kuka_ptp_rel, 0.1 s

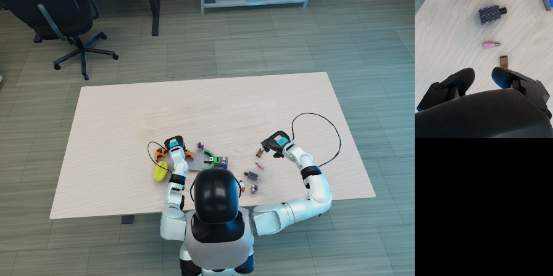R joints -41 -86 37 10 -15 -26 4, 301 -248 175, 0 0 -100, 70 72 0, 23, tips -11 67 126, -10 97 124, -47 42 56. L joints -46 12 -8 19 76 33 -33, 375 141 79, 1 -23 -97, 100 7 -1, 13, tips 9 70 124, 10 90 127, 46 40 54. Camera -112 27 1105, 47 -1 -88, -5 -100 -2

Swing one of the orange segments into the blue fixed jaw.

R: GRIP(26.5)
L: PTP_REL {A1 0.01, A2 -0.08, A3 -0.04, A4 -0.01, A5 0.09, A6 0.31, A7 -0.07}
L: GRIP(25.3)
L: SET_thumb({thumb_x -0.1, thumb_y -1.4, thumb_z 0.4})
L: SET_index({index_x 0.3, index_y 1.1, index_z 0.4})
